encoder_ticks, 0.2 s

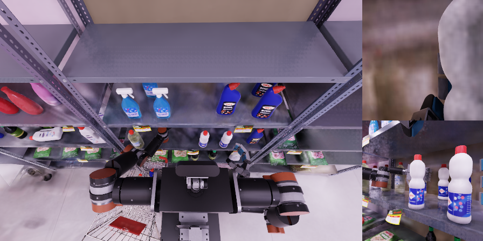R joints 83 -83 3 96 -98 -114 -1, 241 -258 156, 54 84 5, -73 43 53, 121, tips -102 -40 148, -150 -182 138, -123 -202 135, -93 -218 133. L joints -128 -103 -61 43 -104 -24 8, 669 73 111, 85 52 -6, 49 -76 44, 3, tips -98 78 127, -79 83 109, -53 97 105, -30 116 104. Camera -104 43 1227, 50 3 -86, 1 -100 -2
2994,1098,2078,3144,935,748,2034,121,-102,-40,148,-150,-182,138,-123,-202,135,-93,-218,133,591,871,1352,2533,866,1778,2134,3,-98,78,127,-79,83,109,-53,97,105,-30,116,104

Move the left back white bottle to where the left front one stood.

2994,1098,2078,3144,935,748,2034,121,-102,-40,148,-150,-183,137,-123,-203,134,-94,-219,133,612,923,1438,2634,906,1797,2016,0,-98,78,127,-79,83,109,-53,97,105,-31,116,104
